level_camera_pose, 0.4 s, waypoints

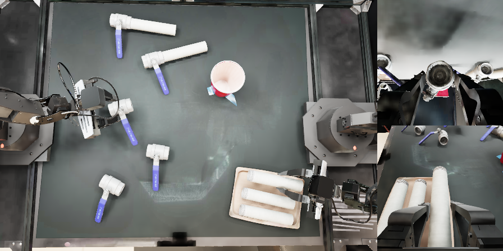R 285 801 -34, -79 59 16, 20 0 98, 32. L -172 801 171, 74 64 20, -27 1 96, 43. Camera 863, 4 99 15, 100 -4 0
R571700242421559516520500598032 L457700293574564520473501596043

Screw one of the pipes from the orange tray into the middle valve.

R557692254415541533516461591000 L461693286583555512464536586000
